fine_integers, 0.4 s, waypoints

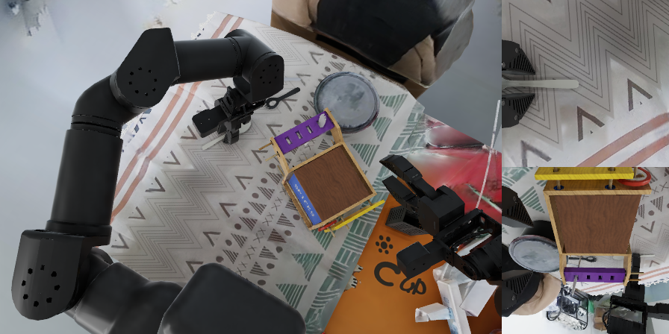R 452 -152 239, 40 65 -65, 34 55 76, 56. L 405 235 16, -18 11 -98, 50 86 1, 24. Camera 164 18 1035, 19 11 -98, 49 -87 0
45157,-15187,23893,7228,25573,11840,5584,40505,23549,1564,-7671,-28369,-899,2382

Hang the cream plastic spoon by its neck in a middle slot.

45147,-15176,23919,7221,25570,11843,5654,40422,23288,1604,-7685,-28373,-773,0
